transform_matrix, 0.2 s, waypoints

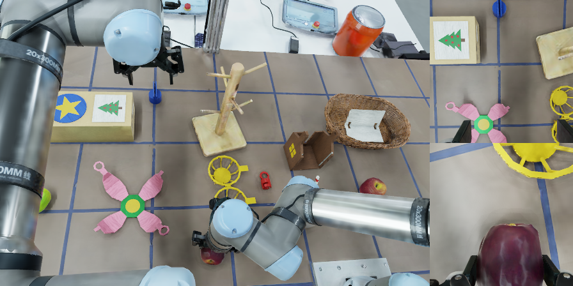R 174 61 48, 0 0 -100, -21 -98 0, 70. L 494 232 386, 5 -5 -100, 2 -100 5, 88. Camera 1 199 954, 49 -16 -86, -8 -99 14
right matrix: 0.977 -0.213 0.002 0.174 -0.213 -0.977 -0.001 0.061 0.002 0.001 -1.000 0.048; gripper: 0.070
left matrix: 0.998 0.024 0.050 0.494 0.026 -0.998 -0.048 0.232 0.049 0.049 -0.998 0.386; gripper: 0.088

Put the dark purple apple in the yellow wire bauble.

right matrix: 0.978 -0.211 0.001 0.174 -0.211 -0.978 -0.001 0.059 0.001 0.001 -1.000 0.050; gripper: 0.030
